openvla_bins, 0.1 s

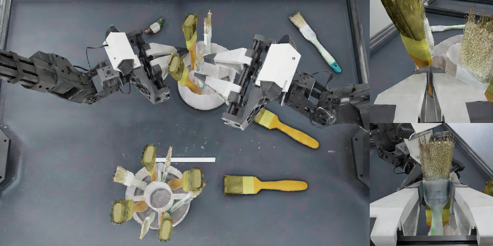R 32 -93 640, -89 -33 31, 38 -92 13, 25. L -11 -140 782, 90 -37 23, 42 87 -26, 0. Camera 822, 0 -28 -96

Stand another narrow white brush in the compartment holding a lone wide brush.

129 130 138 128 128 128 0 128 128 128 128 128 128 0
